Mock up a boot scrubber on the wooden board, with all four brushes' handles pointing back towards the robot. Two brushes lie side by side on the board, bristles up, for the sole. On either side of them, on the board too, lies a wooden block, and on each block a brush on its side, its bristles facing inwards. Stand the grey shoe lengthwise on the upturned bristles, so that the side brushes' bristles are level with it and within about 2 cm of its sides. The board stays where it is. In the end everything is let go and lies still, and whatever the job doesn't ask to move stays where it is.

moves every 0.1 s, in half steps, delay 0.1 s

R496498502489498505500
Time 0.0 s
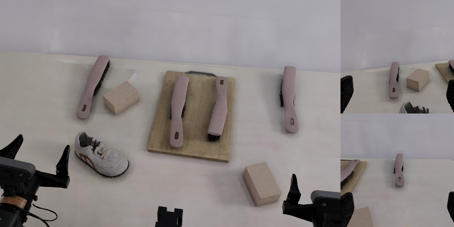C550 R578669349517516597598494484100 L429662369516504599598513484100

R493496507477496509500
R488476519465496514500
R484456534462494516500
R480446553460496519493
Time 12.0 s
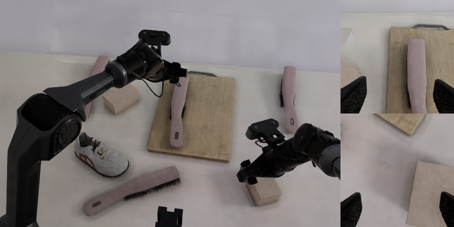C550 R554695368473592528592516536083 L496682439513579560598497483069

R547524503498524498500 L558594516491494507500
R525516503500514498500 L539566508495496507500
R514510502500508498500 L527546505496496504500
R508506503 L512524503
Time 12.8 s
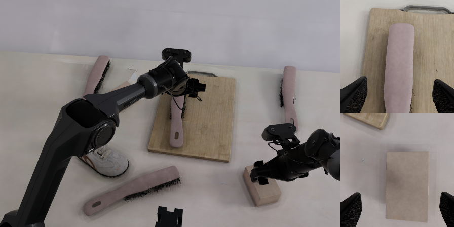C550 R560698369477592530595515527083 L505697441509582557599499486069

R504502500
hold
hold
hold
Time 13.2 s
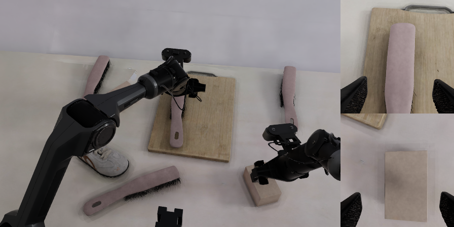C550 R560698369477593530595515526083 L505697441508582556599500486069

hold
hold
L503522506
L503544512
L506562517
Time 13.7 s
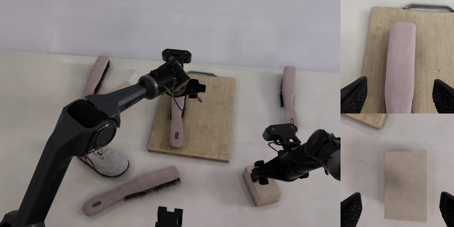C550 R560698369477593530595515526083 L505699441508582556599500486069

L507568523
L502552522
L502532520
L500510516504500496491
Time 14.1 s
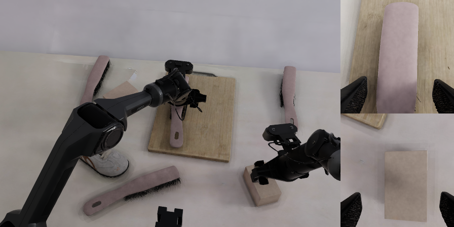C550 R560698369477593530595515526083 L506711443507583555599501486069

L499500512504500496491
L499496510504500496460
L499496508502500498460
L497496506502500498460
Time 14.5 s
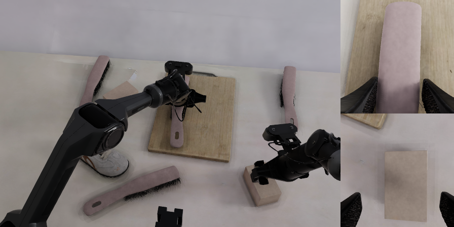C550 R560698369477593530595515526083 L506711444507583556599500486036

L497496506502500498466
L498488504502500498466
L498480502500500498466
L498464500
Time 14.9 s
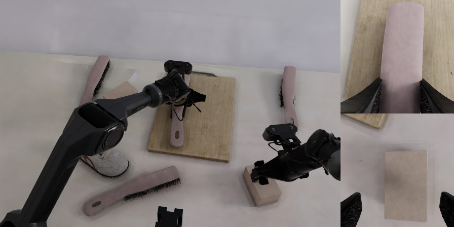C550 R560698369477593530595515526083 L506711444508582556599500486036

L500446500
L500432500
L500424500
L498442498
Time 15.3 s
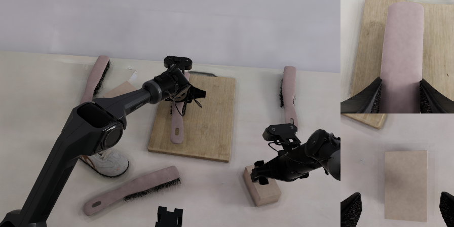C550 R560698369477593530595515526083 L506705445508583556599500486036

L498462498
L500478498
L500482498
L500482498
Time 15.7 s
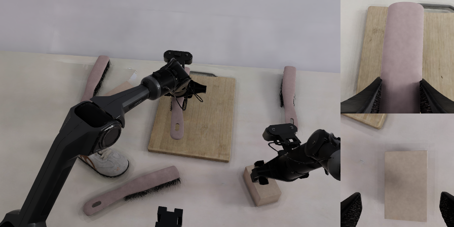C550 R560698369477593530595515526083 L506702445508583556599500486036

L500482498
L500484498
L500486500
L500492500
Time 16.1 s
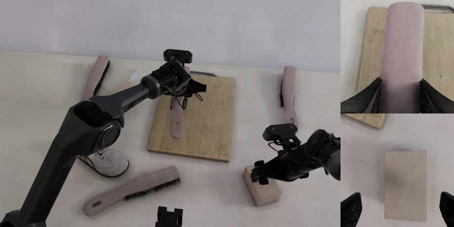C550 R560698369477593530595515526083 L506701444508583556599500486036

hold
hold
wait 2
L511494495500514502490
L521486490500526502490
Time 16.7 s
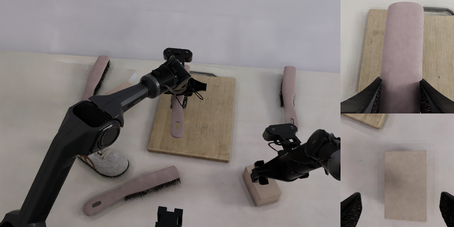C550 R560698369477593530595515526083 L506700444509582556599500485036

L540492479502548502490
L555506474502564502490
L556520476502566502490
L550528478502560500490
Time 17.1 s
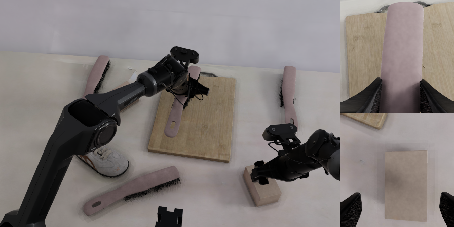C550 R560698369477593530595515526083 L512699441524583550590501456036

L536532484502548500490
L527538489502538500490
L514546496502522500490
L508558499500510500490
